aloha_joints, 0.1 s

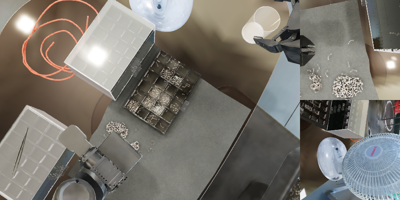R joints 81 -23 -23 -136 -26 4 5, 196 -349 234, 82 10 -56, 14 -99 4, 105. L joints -36 40 -80 -91 118 39 62, 297 136 50, 0 1 -100, -17 -99 -1, 4. Camera 234 52 976, 9 -13 -99, -84 -55 0
[-0.627, 0.692, -1.394, -1.595, 2.065, 0.681, 1.077, 0.04, 1.412, -0.400, -0.397, -2.380, -0.462, 0.073, 0.079, 1.00]

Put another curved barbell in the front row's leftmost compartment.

[-0.605, 0.626, -1.400, -1.599, 2.076, 0.636, 1.134, 0.00, 1.412, -0.400, -0.397, -2.380, -0.462, 0.073, 0.079, 1.00]
